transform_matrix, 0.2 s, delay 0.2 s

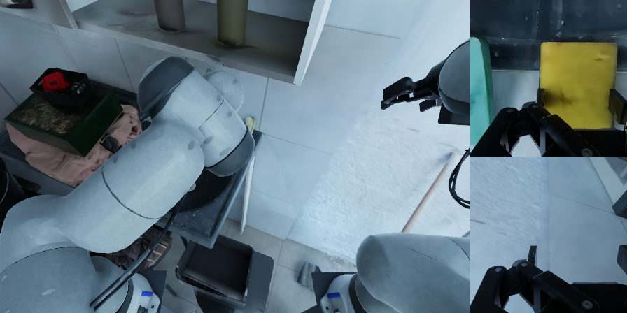R 345 -364 541, 47 2 -88, 2 100 3, 88. L 719 175 200, 83 -33 -45, 37 93 0, 69. Camera -93 30 888, 63 -2 -78, 0 -100 2
right matrix: -0.883 0.025 0.468 0.345 0.037 0.999 0.017 -0.364 -0.468 0.033 -0.883 0.541; gripper: 0.088
left matrix: -0.419 0.374 0.827 0.719 0.171 0.928 -0.333 0.175 -0.892 0.002 -0.453 0.200; gripper: 0.069

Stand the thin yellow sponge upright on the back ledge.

left matrix: -0.421 0.374 0.827 0.719 0.171 0.927 -0.333 0.174 -0.891 0.001 -0.454 0.198; gripper: 0.088
